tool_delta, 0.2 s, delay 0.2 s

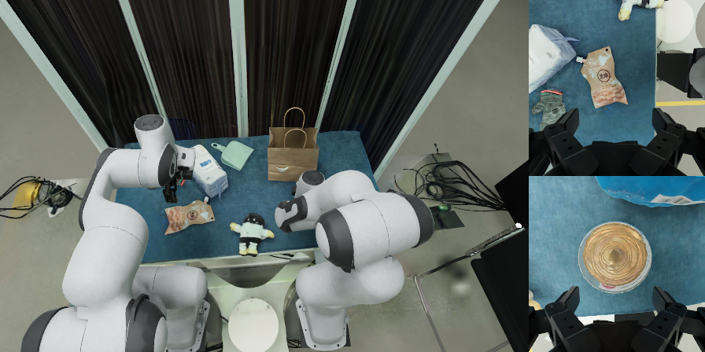R 169 1152 487, 0 100 -5, 100 0 -1, 85. L -276 912 507, -2 100 -2, 2 -1 -100, 85. Camera 1220, 2 85 52, 100 -2 0

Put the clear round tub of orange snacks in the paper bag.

R527498525500502500500
